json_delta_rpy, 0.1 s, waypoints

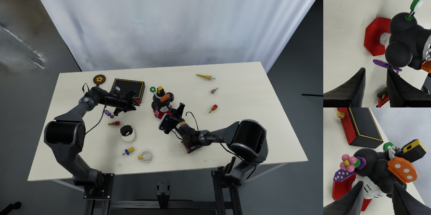R 297 -37 156, 84 40 -38, 54 -49 68, 32. L 341 120 151, 21 -63 -75, 34 -67 66, 23. Camera -161 4 934, 53 -2 -85, -5 -100 -1

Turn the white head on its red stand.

{"right": {"position": {"x": 8.6, "y": 18.6, "z": 14.6}, "rotation": {"roll": 9.4, "pitch": 8.0, "yaw": 2.2}}, "left": {"position": {"x": -2.8, "y": -0.3, "z": 0.0}, "rotation": {"roll": 0.1, "pitch": 0.5, "yaw": -0.6}}}
